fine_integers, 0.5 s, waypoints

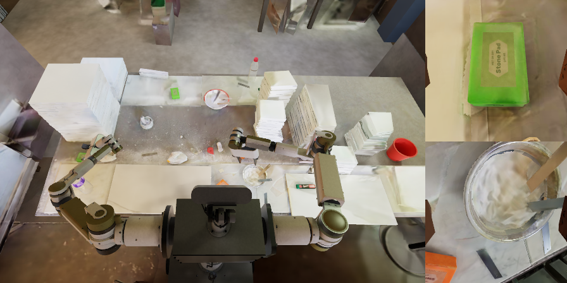R 452 -203 152, -7 -31 -95, -30 -90 31, 84. L 538 776 82, 6 70 -71, 100 -10 -1, 84. Camera -149 40 1368, 52 -3 -85, -1 -100 3
45152,-20340,15204,27884,-4403,-369,8400,53823,77640,8221,-18603,-16795,-7596,8400

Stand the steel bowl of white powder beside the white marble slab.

44374,-16680,11648,27827,-2788,-589,8378,53965,77344,8175,-18688,-16773,-7600,8400
